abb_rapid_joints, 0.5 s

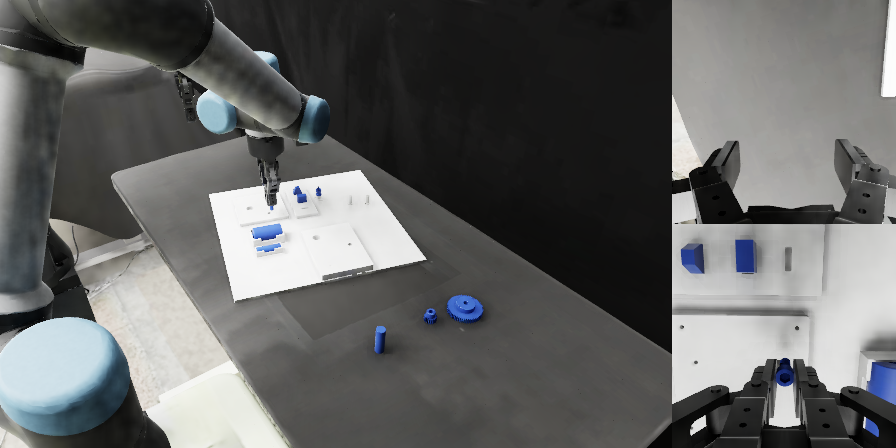R joints -152 -61 101 -129 -90 46, 473 155 63, 1 0 -100, -31 -95 0, 11. L joints -172 -89 118 -120 -90 27, 430 446 169, 1 0 -100, -31 -95 0, 60. Camera 19 -702 660, 49 66 -57, 81 -59 0
T_ROB_R: MoveAbsJ [-151.7,-61.4,100.6,-129.3,-90.2,46.2], vmax, fine, tool0;
T_ROB_R: g_MoveTo 11.2;
T_ROB_L: MoveAbsJ [-171.7,-88.6,118.0,-119.8,-90.3,26.7], vmax, fine, tool0;
T_ROB_L: g_MoveTo 59.8;

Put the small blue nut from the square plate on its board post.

T_ROB_R: MoveAbsJ [-151.1,-60.8,100.3,-129.2,-90.1,46.8], vmax, fine, tool0;
T_ROB_R: g_MoveTo 0.0;
T_ROB_L: g_MoveTo 59.7;
